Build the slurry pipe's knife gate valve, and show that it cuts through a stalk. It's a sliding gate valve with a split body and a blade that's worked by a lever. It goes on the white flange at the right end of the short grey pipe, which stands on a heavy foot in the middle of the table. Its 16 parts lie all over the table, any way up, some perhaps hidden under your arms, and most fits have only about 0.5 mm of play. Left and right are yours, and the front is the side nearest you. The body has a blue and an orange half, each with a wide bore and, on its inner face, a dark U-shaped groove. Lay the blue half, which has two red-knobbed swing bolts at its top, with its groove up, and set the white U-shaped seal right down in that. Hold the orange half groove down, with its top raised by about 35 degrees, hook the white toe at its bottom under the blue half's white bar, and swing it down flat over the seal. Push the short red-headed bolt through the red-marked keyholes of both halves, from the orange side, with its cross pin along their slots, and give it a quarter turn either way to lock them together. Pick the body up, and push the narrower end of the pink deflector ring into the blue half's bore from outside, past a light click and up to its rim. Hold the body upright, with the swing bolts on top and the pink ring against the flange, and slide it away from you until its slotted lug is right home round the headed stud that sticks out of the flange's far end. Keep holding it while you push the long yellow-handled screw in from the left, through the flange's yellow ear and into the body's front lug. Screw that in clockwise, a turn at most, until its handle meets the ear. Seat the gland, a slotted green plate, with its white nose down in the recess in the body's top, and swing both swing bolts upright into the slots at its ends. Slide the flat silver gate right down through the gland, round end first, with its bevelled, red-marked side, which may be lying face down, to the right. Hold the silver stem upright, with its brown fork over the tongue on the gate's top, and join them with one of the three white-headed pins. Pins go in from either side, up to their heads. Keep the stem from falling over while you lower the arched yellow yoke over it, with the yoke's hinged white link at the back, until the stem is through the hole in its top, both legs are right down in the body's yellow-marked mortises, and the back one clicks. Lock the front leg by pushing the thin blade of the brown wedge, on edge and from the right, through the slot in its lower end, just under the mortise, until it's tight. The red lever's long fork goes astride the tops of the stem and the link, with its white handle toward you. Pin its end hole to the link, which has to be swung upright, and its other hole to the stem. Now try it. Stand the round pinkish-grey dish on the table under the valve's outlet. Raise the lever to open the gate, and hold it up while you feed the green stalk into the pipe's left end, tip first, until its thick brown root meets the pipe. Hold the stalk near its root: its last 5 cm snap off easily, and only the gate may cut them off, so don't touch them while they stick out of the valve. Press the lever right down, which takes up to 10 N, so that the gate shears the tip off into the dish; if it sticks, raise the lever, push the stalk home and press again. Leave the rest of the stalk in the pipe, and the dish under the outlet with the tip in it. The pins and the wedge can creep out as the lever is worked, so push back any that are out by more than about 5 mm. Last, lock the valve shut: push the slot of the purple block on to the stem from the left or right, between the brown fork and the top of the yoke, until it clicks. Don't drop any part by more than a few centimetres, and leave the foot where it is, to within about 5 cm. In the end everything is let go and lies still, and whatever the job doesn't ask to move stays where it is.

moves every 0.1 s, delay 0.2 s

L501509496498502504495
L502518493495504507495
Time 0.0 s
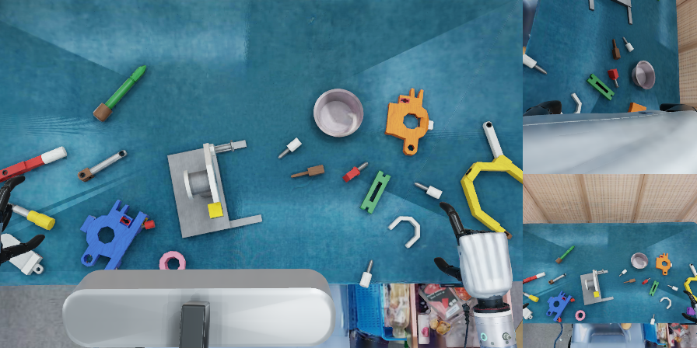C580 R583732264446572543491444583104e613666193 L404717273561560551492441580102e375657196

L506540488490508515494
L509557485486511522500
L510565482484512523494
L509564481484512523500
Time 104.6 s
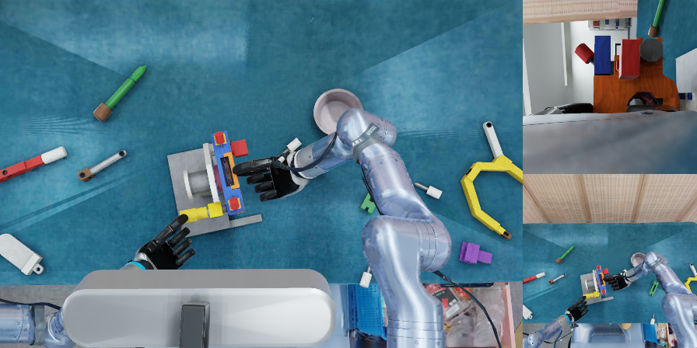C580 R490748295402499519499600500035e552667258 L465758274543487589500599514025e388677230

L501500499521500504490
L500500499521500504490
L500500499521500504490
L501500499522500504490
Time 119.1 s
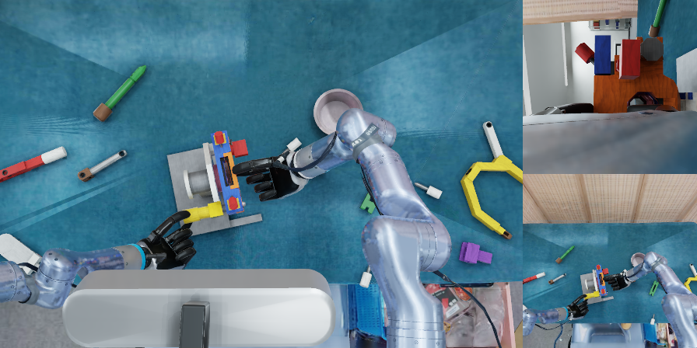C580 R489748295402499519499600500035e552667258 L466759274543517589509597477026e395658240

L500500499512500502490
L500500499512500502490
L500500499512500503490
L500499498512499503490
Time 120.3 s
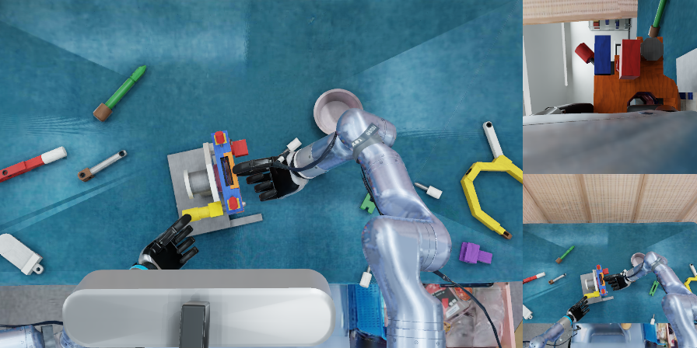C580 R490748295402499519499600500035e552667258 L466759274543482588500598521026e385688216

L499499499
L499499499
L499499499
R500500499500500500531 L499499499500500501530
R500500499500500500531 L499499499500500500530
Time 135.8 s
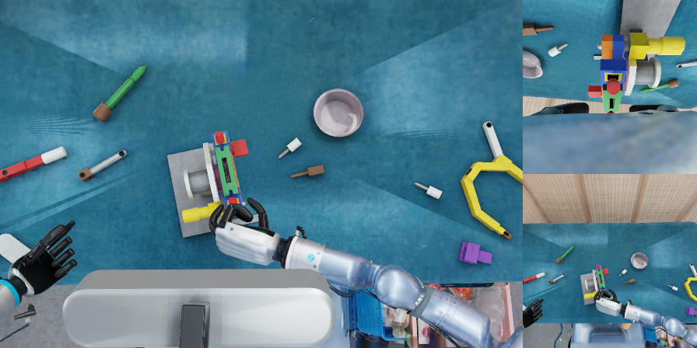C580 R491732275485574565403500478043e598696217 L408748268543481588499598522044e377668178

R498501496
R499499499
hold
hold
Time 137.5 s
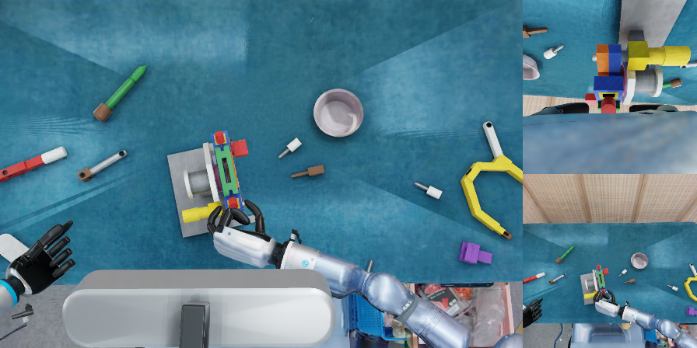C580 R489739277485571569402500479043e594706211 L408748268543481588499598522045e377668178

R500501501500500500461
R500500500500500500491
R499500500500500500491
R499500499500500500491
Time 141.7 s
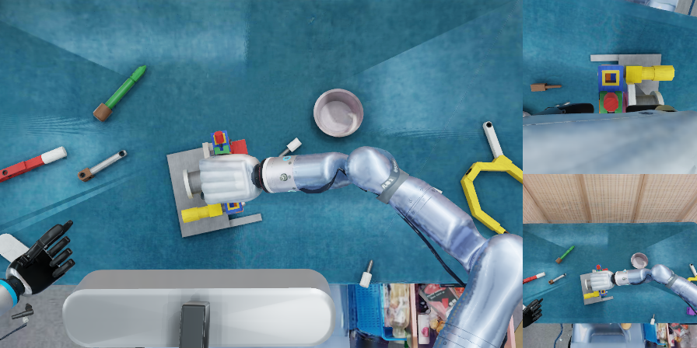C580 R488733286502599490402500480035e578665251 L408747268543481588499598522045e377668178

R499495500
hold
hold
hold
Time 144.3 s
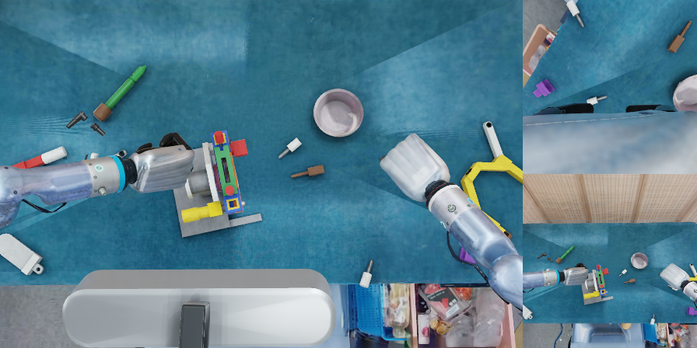C580 R568731290506599487434514574035e607641208 L460726302478590538595529486045e399637237

L538508515479481486500
L533513510481484488500
L528515508484486489500
L518513505489491493500
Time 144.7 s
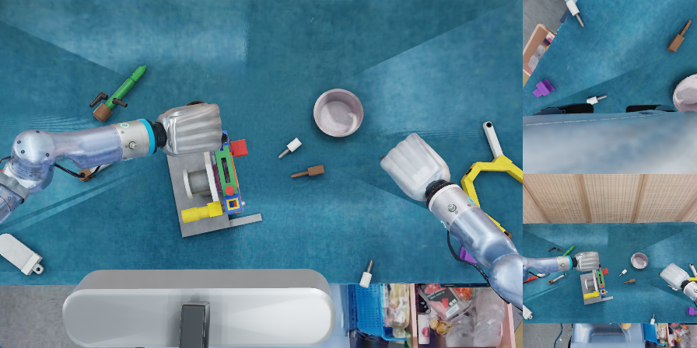C580 R568731290506599487434513574035e607641208 L474727309492600504599508509045e408641247

L511510502493494496500
L505505500497498498500
L502503500
hold
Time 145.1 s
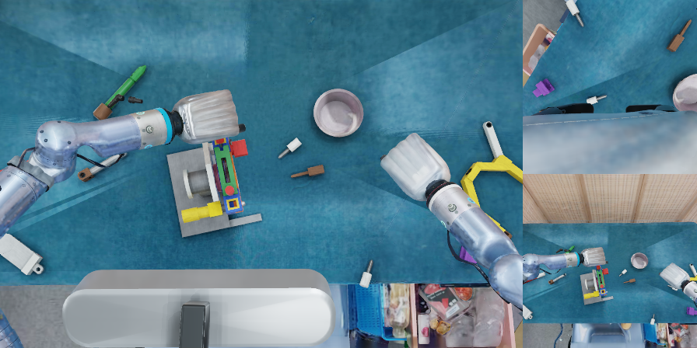C580 R568731290506599487434513574035e607641208 L481730311502600490598500520045e413646251

L500502499
L500502498
L500501498
hold
hold
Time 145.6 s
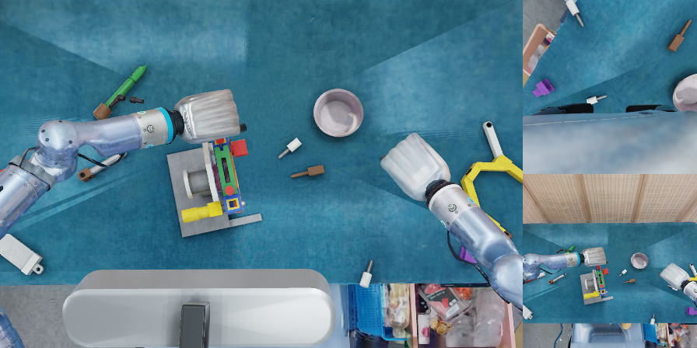C580 R568731290506599487434513574035e607641208 L482731311502599490598500520045e413647251

hold
L499507500
L500512499
L501514499
L501511499
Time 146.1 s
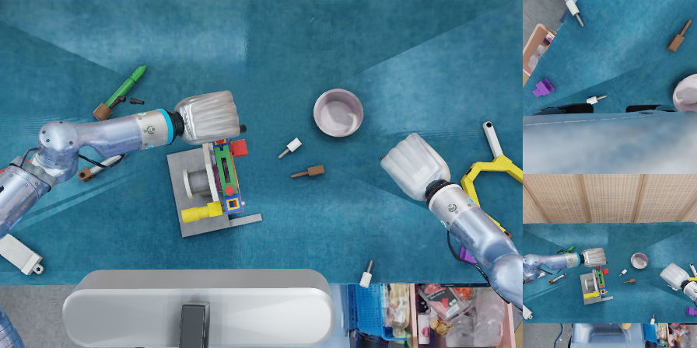C580 R568731290506599487434513574035e607641208 L481732311502599490598500520045e413648251

L501509500500499500500
L501506500
L501505499
L501506499
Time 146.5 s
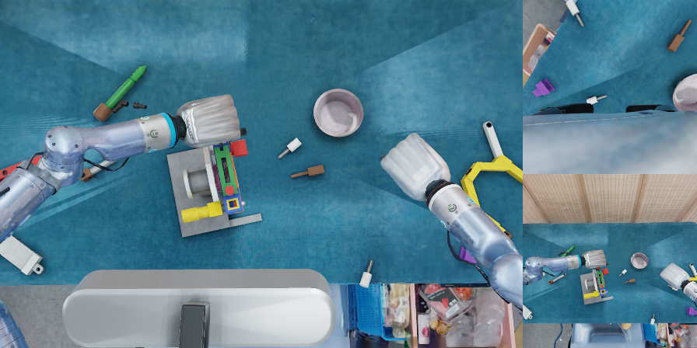C580 R568731290506599487434513574035e607641208 L481737311502599490598501521045e412651252

L501507499
L501507499
L501504500
L501501500500500499460
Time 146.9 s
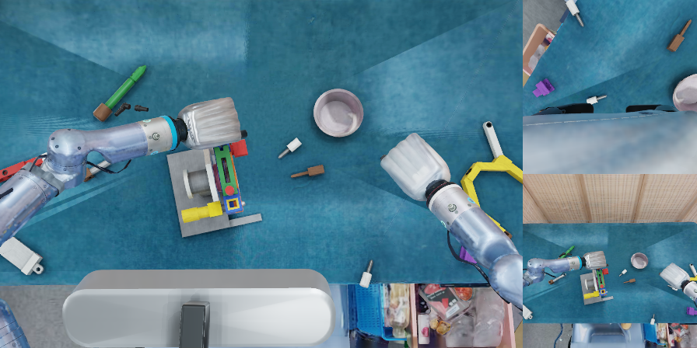C580 R568731290506599487434513574035e607641208 L482739310502599490598500521045e412653252

L501500501500500499460
L501500500500500500485
L501500500500500500490
L501500500500500500490
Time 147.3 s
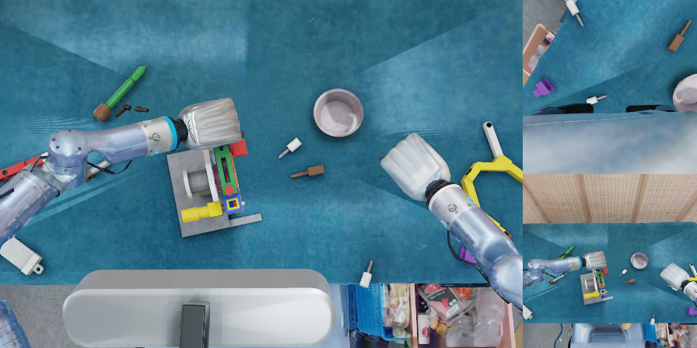C580 R568731290506599487434513574035e607641208 L482740310502599490598500521015e411654252

L500500500500500500490
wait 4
L501498498508500501490
L502496497515500503490
L502495495517499503490
L501496495517499503490
L501496494517499502490
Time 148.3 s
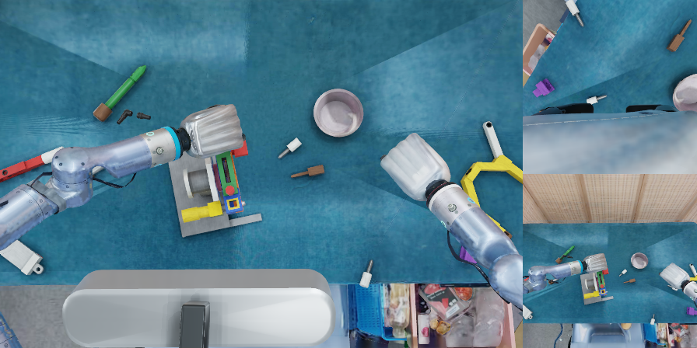C580 R568731290506599487434513574035e607641208 L482739310498600505598501520015e406657249

L501496494518499502490
L502497494518499502490
L502497494518499503490
L502498494518499503490
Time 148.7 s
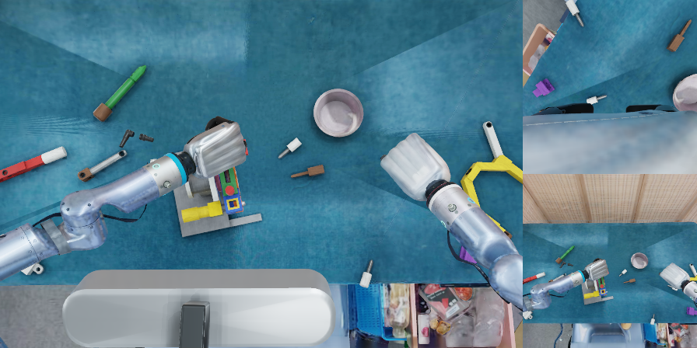C580 R568731290506599487434513574035e607641208 L482738308493595531598501520015e396673240

L502498493518499502490
L502499493518500502490
L502499493518500502490
L502499495510500501490
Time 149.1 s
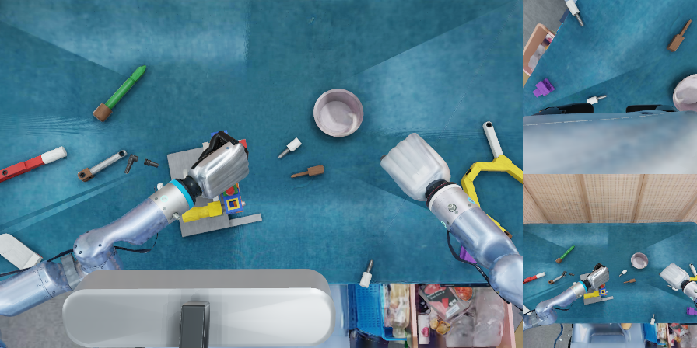C580 R568731290506599487434513574035e607641208 L483738306488583555598501521015e394693228

L501500498
hold
hold
hold
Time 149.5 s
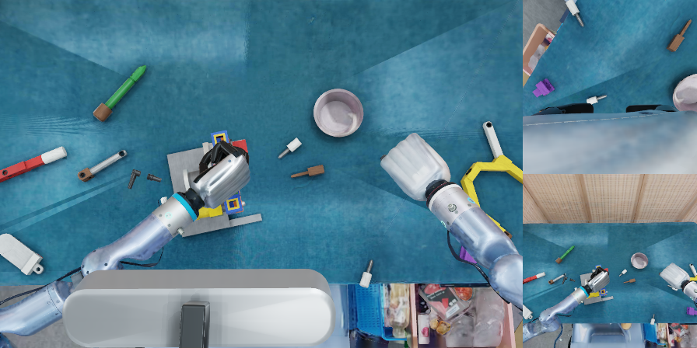C580 R568731290506599487434513574035e607641208 L483737305486575565598500521015e396702220

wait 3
L501499499500500500531
L501499499500500500531
L501500499500500500519
L499501500500500500505
hold
hold
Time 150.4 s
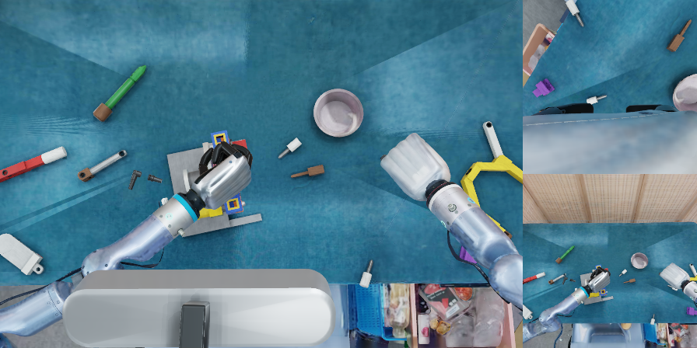C580 R568731290506599487434513574035e607641208 L484737304487575565598499520034e396702220

hold
L500494495
L502487490
L503484486
L502485486
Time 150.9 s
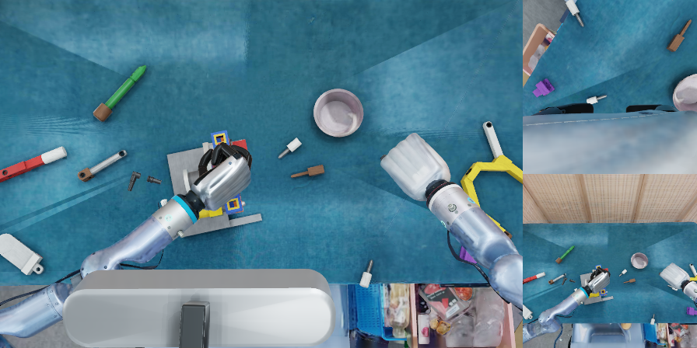C580 R568731290506599487434513574035e607641208 L484736303487575565598499520034e395702220

L501491492
L500498498
hold
hold
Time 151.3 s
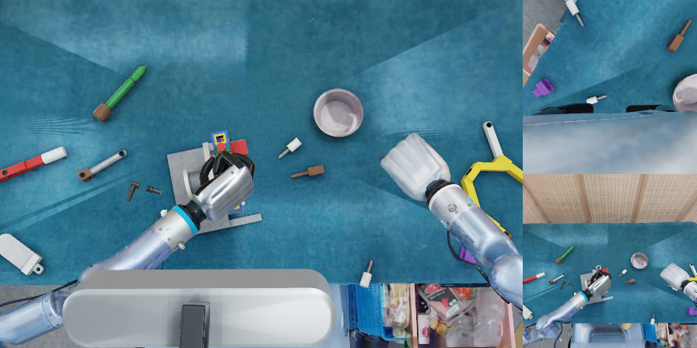C580 R568731290506599487434513574035e607641208 L485731299487575565598499520034e394700220

hold
L492499494497499498500
L484498488493498496500
L464499477487495493500
L449500469482493490500
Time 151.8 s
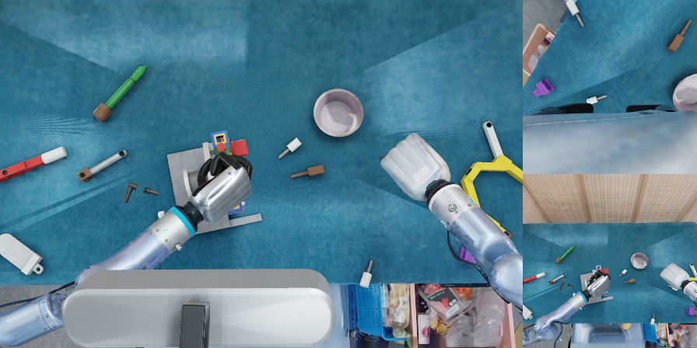C580 R568731290506599487434513574035e607641208 L483731297488577562598498521034e392698217

L440509469482491492500
L440515471483489495500
L442523472483488496500
L444527473484489497500
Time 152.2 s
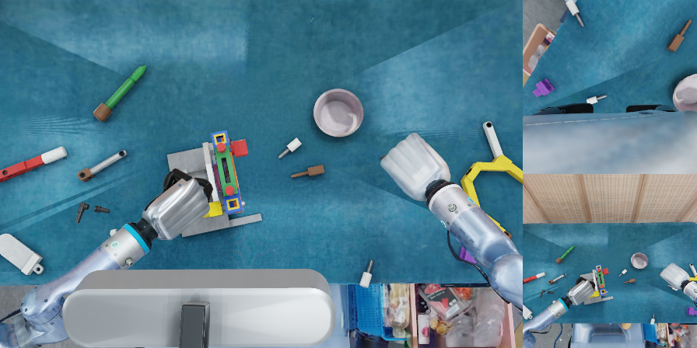C580 R568731290506599487434513574035e607641208 L464733285492591541594493532034e380686203

L445531473485489496500
L447533472485488495500
L448533471485488494500
L448533471486488494500
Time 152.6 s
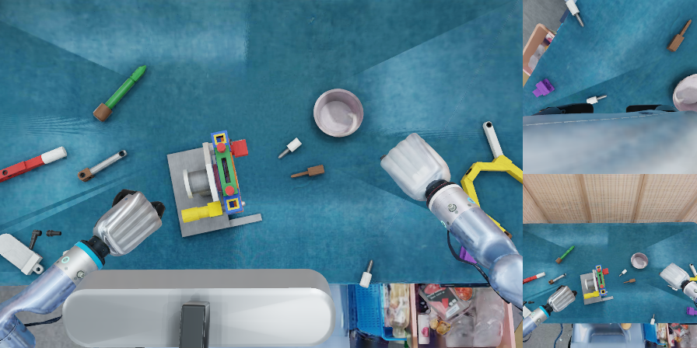C580 R568731290506599487434513574035e607641208 L441744274493598518587497548034e376673189

L448531471488488494500
L448530471489489493500
L447529472491489493500
L446528474493488494500
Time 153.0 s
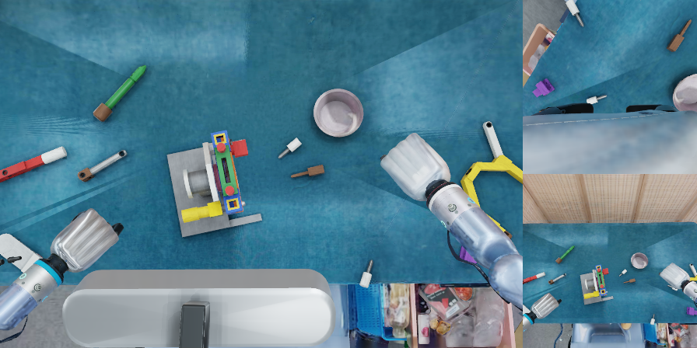C580 R568731290506599487434513574035e607641208 L420758262501600499578500563034e376667182

L447527475495488495500
L447526476497488496500
L454522479499490497500
L462519483500492497500
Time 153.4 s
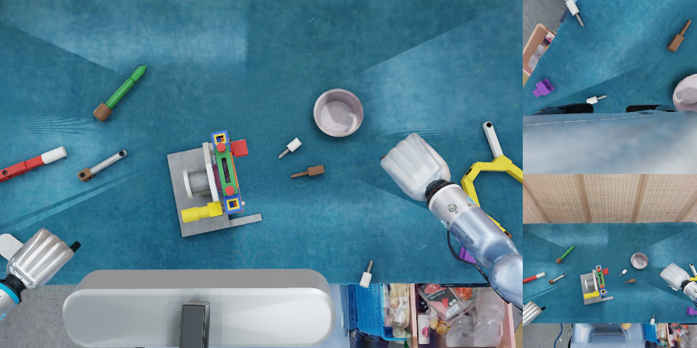C580 R568731290506599487434513574035e607641208 L397770252509599490566502575034e377669180

L476512489500494498500
L486507494500497499500
L496502499
hold
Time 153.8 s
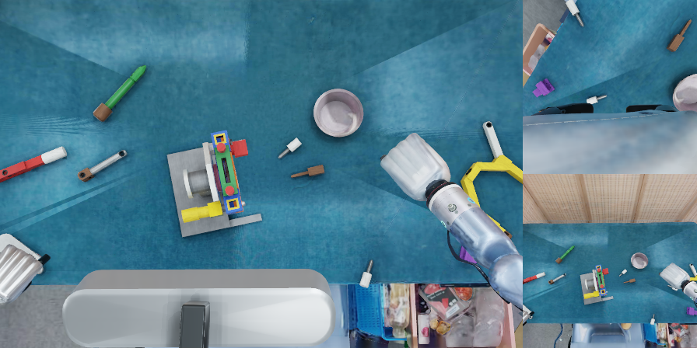C580 R568731290506599487434513574035e607641208 L382777245512599490557501582034e378676179

L503500501
L502500500
hold
hold
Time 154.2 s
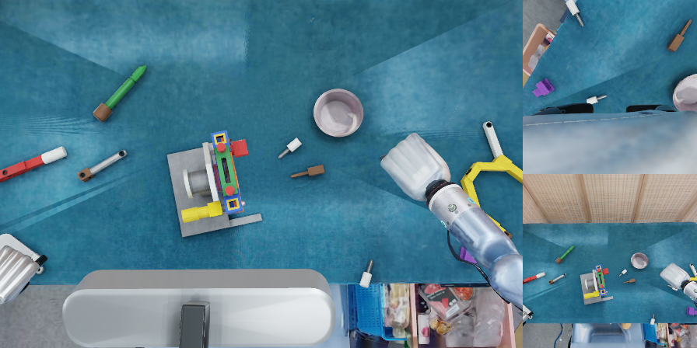C580 R568731290506599487434513574035e607641208 L381777245512599490557501582034e379678180

L501506502
L500512503
L500514503501499499500
L501512503
L501510503
L500505502
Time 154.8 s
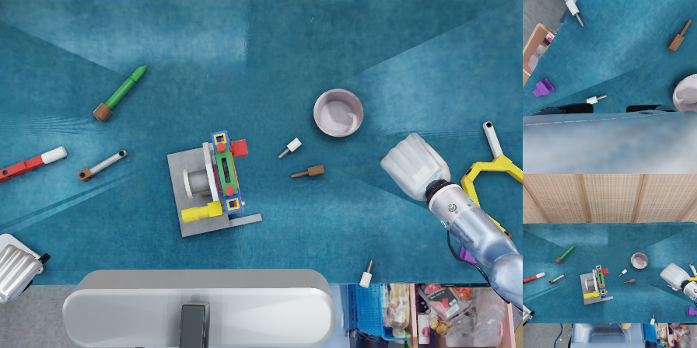C580 R568731290506599487434513574035e607641208 L381781246513599491556500583034e379682181

L500505501
L499506501
L500507501
L500507502
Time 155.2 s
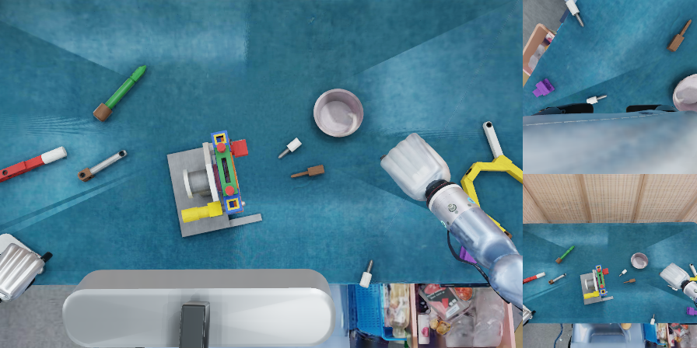C580 R568731290506599487434513574036e607641208 L381784247514599492556499583034e380685182

L500505501
L500502501500500500463
L500500500500500500463
L500500500500500500489
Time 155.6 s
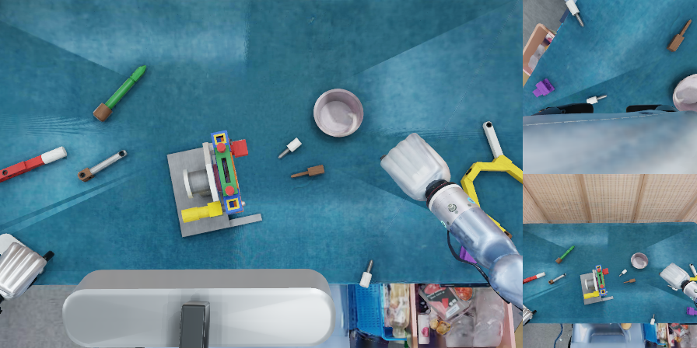C580 R568731290506599487434513574036e607641208 L381786247514599492556499583025e381687184

L500500500500500500488
L500500500500500500488
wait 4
L500495500
L500489500
L497486499
L496486500
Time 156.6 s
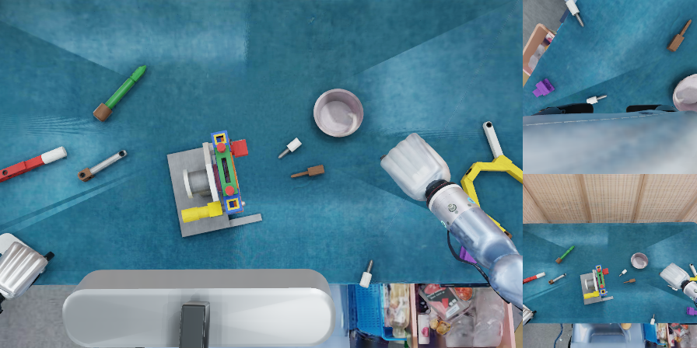C580 R568731290506599487434513574036e607641208 L382785247514599492557499582017e381686183

L497491500
L497496500
L497499500
L497499501
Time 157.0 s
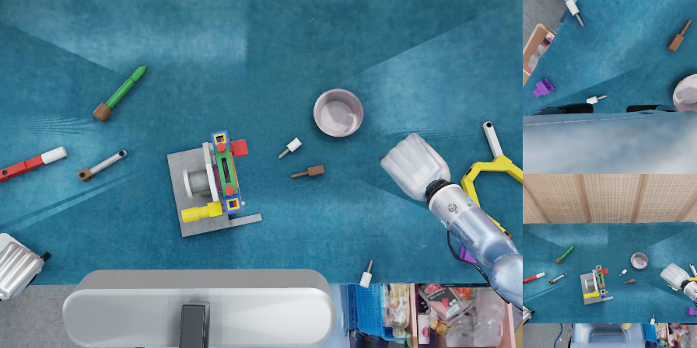C580 R568731290506599487434513574036e607641208 L382781247514599491557499582017e379682182

L497499501
L498499501
hold
hold
hold
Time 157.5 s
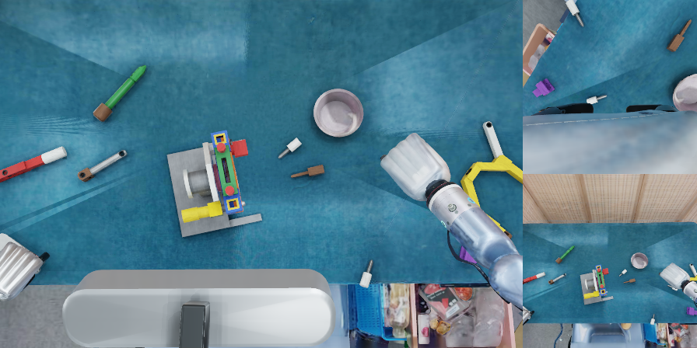C580 R568731290506599487434513574036e607641208 L381781247514599492556499583017e379681182

hold
L502490501500500497490
L505481503501500494490
L511461507502500488490
L517445510502499483490
L520437512501499482490
L523438510500498483490
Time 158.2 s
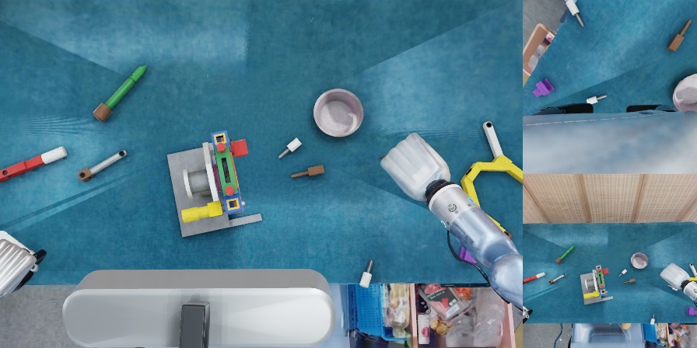C580 R568731290506599487434513574036e607641208 L385770249527596493554491583017e378676182

L527441510499496483490
L530443510497495482490
L533446510496493483490
L535448511495491483490
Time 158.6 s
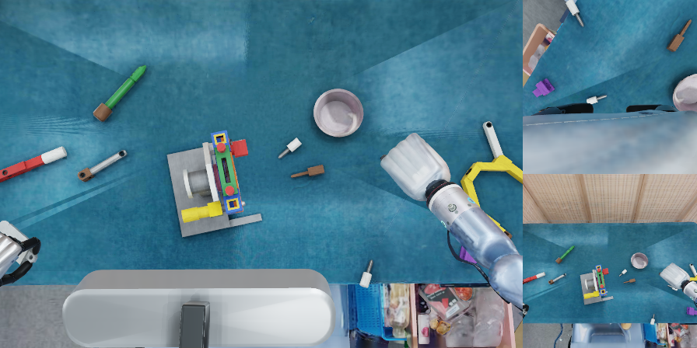C580 R568731290506599487434513574036e607641208 L395745254552585494546478586017e377661181

L539452512494490482490
L541454514494490483490
L545457516494491482490
L546460519494491482490
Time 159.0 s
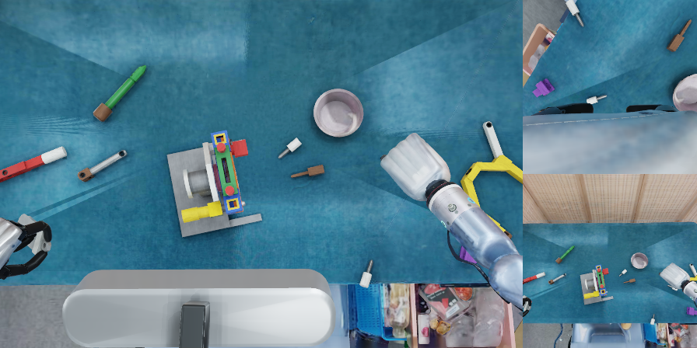C580 R568731290506599487434513574036e607641208 L411724259573568496529475592017e379647179

L547465523495491482490
L548468527496492481490
L549475532496495480490
L552479536497497480490e485549514
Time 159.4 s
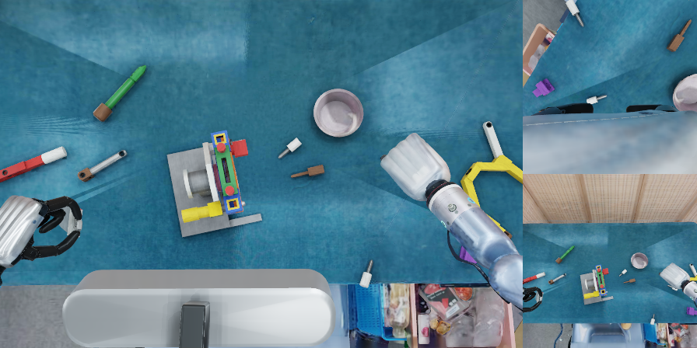C580 R568731290506599487434513574036e607641208 L431708268588547502510476597017e380642179

L547487532498498482490
L542492527497500483490
L542499525496499484490
L545502525496498484490
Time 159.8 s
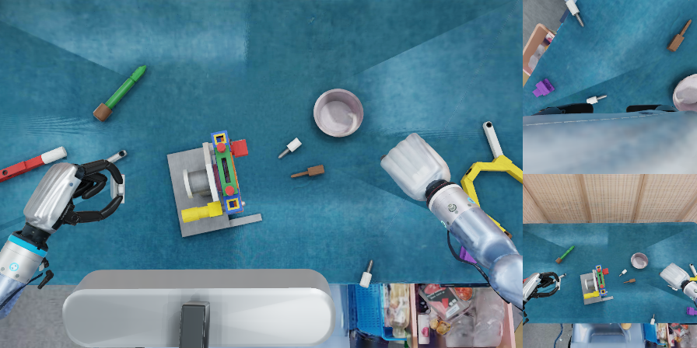C580 R568731290506599487434513574036e607641208 L449701281596526505501478597017e376659185

L554509521492494481490
L560513519491491482490
L558514511489491483490
L550512507490492486490
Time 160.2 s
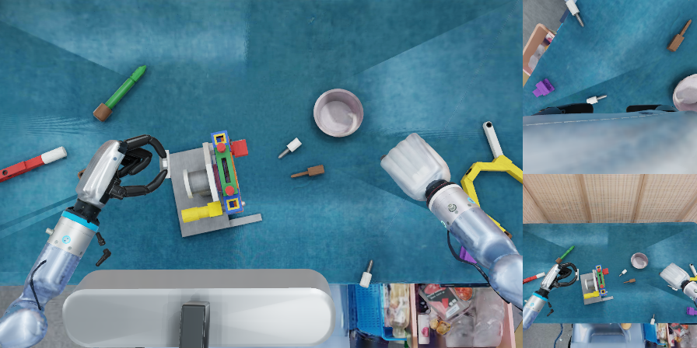C580 R568731290506599487434513574036e607641208 L467704291599507511490484598017e378675205

L535508503494494490490
L523505501496496494490e526532509
L510503501498498497490
L504499500
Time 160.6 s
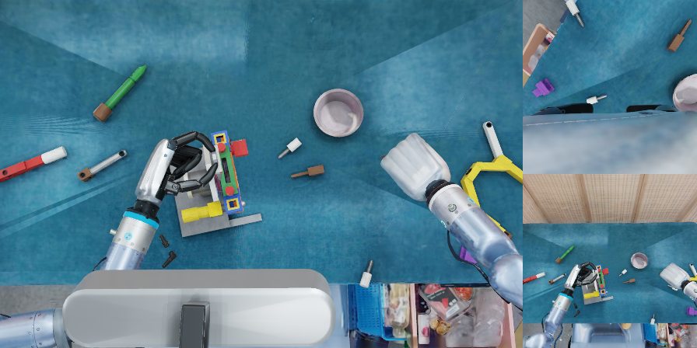C580 R568731290506599487434513574036e607641208 L484708294597492521479497598017e390693222

hold
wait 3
L501501501
L501504502500501499490
L501504501
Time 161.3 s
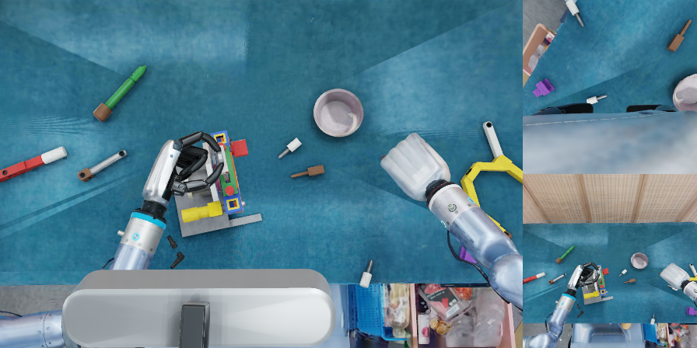C580 R568731290506599487434513574036e607641208 L486708294597490522478499597017e393697222

hold
hold
hold
hold
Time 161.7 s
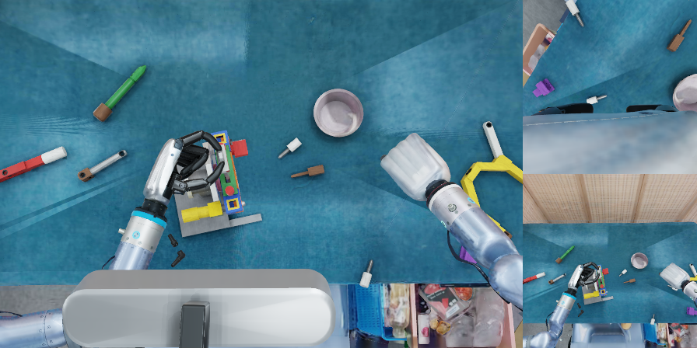C580 R568731290506599487434513574036e607641208 L486709295597489522478499598017e393697221

hold
hold
L499501500499500501490
hold
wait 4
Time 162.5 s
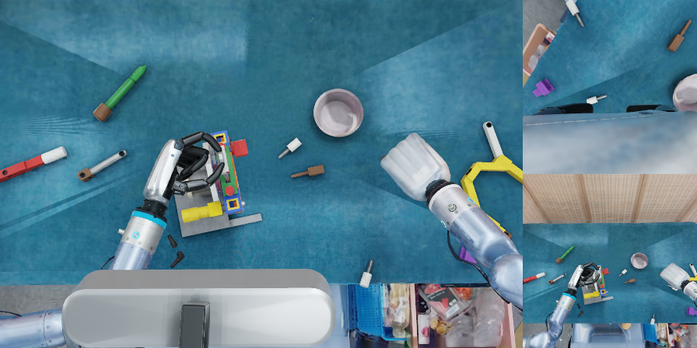C580 R568731290506599487434513574036e607641208 L486710294597490522478500598017e392697221

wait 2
L500501500
L500501500501501499490
L500504500
L500508499
L501507499
L501507499
L500508499
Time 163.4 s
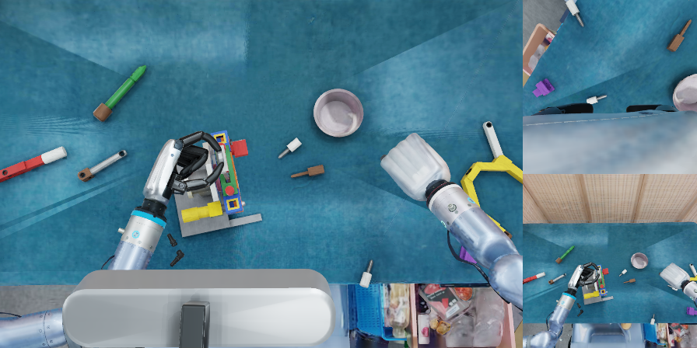C580 R568731290506599487434513574036e607641208 L486711295597490521479499598017e392698220

L500507499
L501507499
L501507499
L501507499
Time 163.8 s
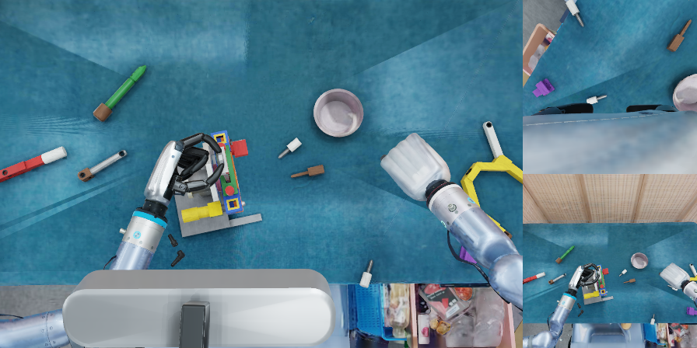C580 R568731290506599487434513574036e607641208 L486713295597490521479499598017e392699219

L501507499
L501508499
L501507499
L501507499
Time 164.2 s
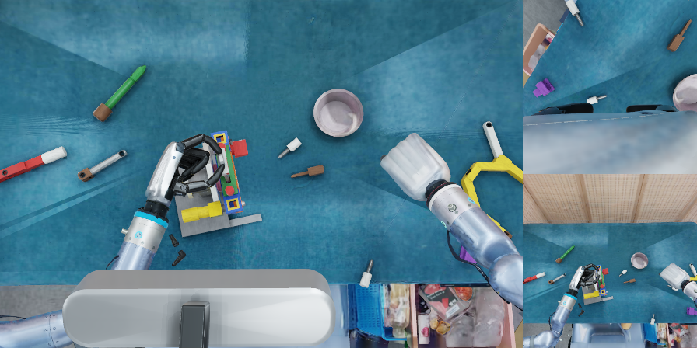C580 R568731290506599487434513574036e607641208 L486716295597490521479499598017e393700218

L501507499
L501507499
L501507499
L500508499
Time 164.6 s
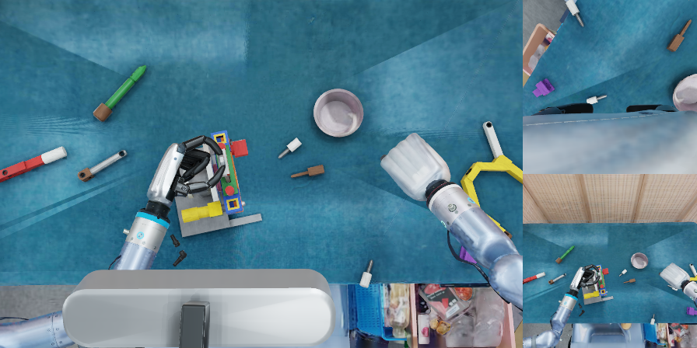C580 R568731290506599487434513574036e607641208 L486718295597490521479499598017e393701217

L500508499
L500507499
L500509499
L501508499
